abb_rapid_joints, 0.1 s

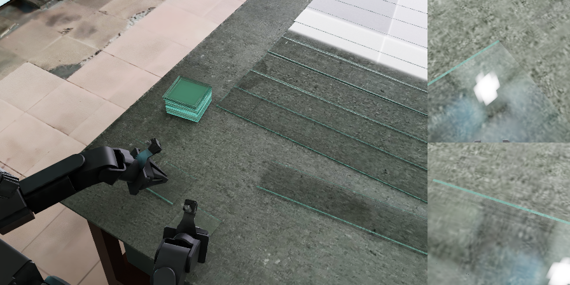R joints -6 15 35 -97 -15 -17 40, 434 -83 16, 76 25 -60, 32 -95 0, 9. L joints 21 -14 -28 83 22 -13 -45, 506 63 39, 61 -47 -64, -62 -79 -1, 9. Camera -83 -476 1055, 56 36 -75, 55 -84 0
T_ROB_R: MoveAbsJ [-6.4,14.9,34.9,-96.6,-15.4,-17.1,40.0], vmax, fine, tool0;
T_ROB_R: g_MoveTo 8.6;
T_ROB_L: MoveAbsJ [20.5,-14.2,-27.9,83.2,22.3,-13.0,-45.3], vmax, fine, tool0;
T_ROB_L: g_MoveTo 9.4;

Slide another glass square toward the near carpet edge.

T_ROB_R: MoveAbsJ [-2.8,15.0,36.9,-99.1,-12.9,-18.5,40.6], vmax, fine, tool0;
T_ROB_R: g_MoveTo 9.3;
T_ROB_L: MoveAbsJ [20.0,-14.2,-27.4,84.8,22.2,-12.3,-45.2], vmax, fine, tool0;
T_ROB_L: g_MoveTo 9.2;
